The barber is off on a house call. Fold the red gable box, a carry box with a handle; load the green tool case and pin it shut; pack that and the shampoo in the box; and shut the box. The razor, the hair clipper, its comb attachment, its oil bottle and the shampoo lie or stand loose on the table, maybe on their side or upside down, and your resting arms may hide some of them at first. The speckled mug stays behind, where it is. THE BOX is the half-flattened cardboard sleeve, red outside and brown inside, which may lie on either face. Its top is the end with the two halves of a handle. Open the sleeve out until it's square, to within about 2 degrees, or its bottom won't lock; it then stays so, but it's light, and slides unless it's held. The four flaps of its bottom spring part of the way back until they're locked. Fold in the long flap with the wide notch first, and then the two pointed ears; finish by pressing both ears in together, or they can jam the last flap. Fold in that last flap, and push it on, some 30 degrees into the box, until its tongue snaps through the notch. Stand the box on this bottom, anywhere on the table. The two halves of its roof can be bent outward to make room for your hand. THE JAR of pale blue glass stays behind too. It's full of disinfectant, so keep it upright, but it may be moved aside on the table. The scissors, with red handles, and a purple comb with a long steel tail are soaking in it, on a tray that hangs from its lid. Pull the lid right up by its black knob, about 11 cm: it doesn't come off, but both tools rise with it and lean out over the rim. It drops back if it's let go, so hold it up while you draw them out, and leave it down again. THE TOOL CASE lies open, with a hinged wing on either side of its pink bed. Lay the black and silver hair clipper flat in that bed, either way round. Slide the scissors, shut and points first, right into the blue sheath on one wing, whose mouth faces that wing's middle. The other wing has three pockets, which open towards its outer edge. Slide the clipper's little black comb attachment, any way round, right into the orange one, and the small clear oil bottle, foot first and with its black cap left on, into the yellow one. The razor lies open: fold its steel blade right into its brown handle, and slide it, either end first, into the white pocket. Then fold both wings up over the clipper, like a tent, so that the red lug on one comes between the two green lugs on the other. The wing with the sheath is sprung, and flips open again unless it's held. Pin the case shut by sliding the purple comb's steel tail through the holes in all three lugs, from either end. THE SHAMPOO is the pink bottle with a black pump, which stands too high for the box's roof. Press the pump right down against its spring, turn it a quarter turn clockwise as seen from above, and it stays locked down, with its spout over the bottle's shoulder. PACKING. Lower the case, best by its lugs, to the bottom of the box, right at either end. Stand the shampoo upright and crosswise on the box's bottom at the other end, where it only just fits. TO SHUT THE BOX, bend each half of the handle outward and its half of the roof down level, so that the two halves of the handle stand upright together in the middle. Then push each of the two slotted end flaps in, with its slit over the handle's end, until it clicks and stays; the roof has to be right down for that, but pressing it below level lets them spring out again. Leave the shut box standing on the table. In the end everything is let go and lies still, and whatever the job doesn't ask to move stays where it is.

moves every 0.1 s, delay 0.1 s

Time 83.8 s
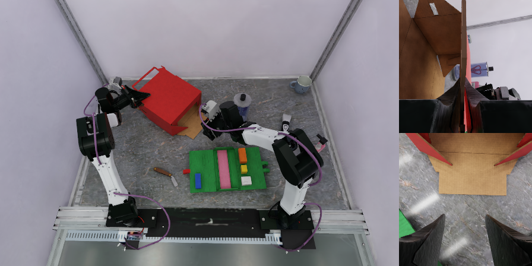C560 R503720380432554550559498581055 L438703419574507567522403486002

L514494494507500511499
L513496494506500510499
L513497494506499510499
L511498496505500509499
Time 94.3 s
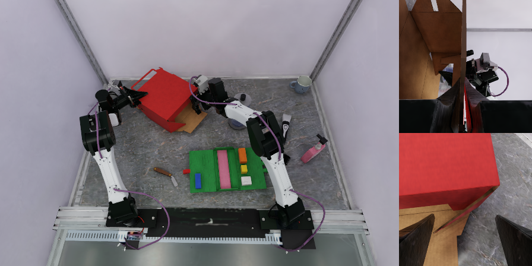C560 R492729423438550561570499572085 L432710425575502566501400501002

R493505501
R493501500
R494499499
R495498500
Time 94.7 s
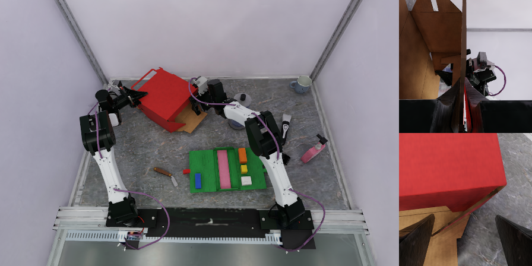C560 R492730423438550561570499572085 L432710425575502566501400501002

R495499500
R495499500
R495499499
R497500499
hold
R502502501
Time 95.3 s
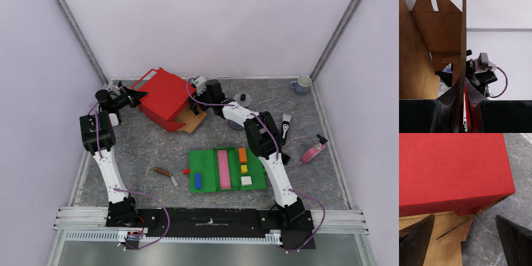C560 R490729423438549561570498571085 L432710425575502566501400501002

R502502501
R502502501
R502501501
hold
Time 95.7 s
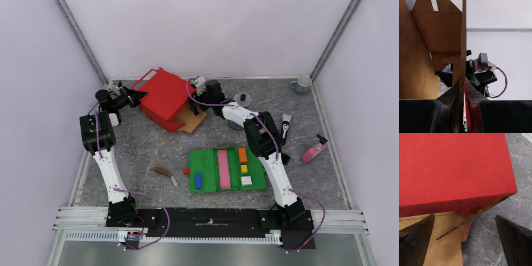C560 R490730423439550562570498571085 L432710425575502566501400501002

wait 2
R498502501
R495505502
R493508503
R493510503
R491510502
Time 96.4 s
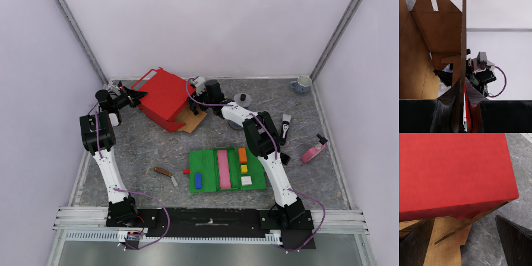C560 R489732424439550562570498571085 L432710425575502566501400501003

R490508501
R491505500
R492502498
R494500497
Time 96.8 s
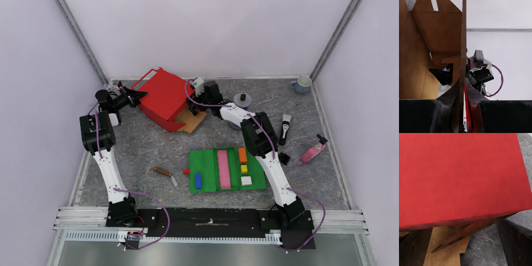C560 R488734425439550562571499571085 L432710425575502566501400501003

R493500496
R493500495
R492500493
R491500492
R490500491
R489500490
R489501488
R488501487
R488501487
